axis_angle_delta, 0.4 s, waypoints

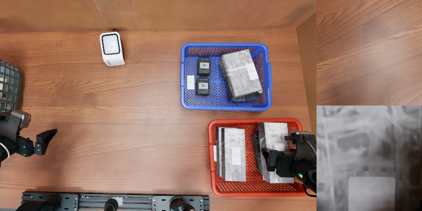R 225 -567 143, 32 2 -95, -2 -100 -3, 77. L 302 209 195, 52 -19 -83, -34 -94 0, 97. Camera 305 -196 699, 13 4 -99, 1 -100 -4

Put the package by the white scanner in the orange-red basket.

right position: -1.6 -4.1 -3.0; rotation: -0.19 -0.73 0.66 4.0; gripper: 3.6
left position: 0.0 0.0 0.0; rotation: 0.74 -0.60 0.30 0.1; gripper: 9.7
